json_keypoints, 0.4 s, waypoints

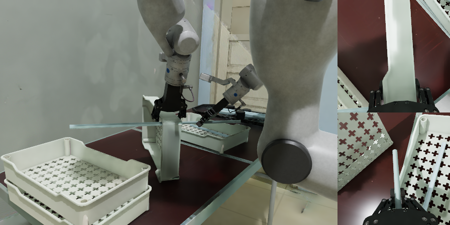R 324 -264 92, 67 27 -69, 11 -96 -27, 10. L 324 7 182, 31 -30 -91, -75 -66 -4, 57. Camera -20 687 411, 43 -86 -26, -89 -45 0
{"right": {"points": [243.7, -296.4, 175.6, 322.3, -249.6, 96.5, 325.5, -278.5, 88.3]}, "left": {"points": [287.6, 42.8, 290.4, 295.3, -18.3, 180.4, 353.3, 32.9, 183.3]}}

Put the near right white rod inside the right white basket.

{"right": {"points": [249.7, -304.9, 179.2, 332.7, -270.9, 98.9, 334.1, -290.4, 94.6]}, "left": {"points": [287.7, 42.9, 290.4, 310.7, -4.8, 181.2, 338.0, 19.3, 182.5]}}
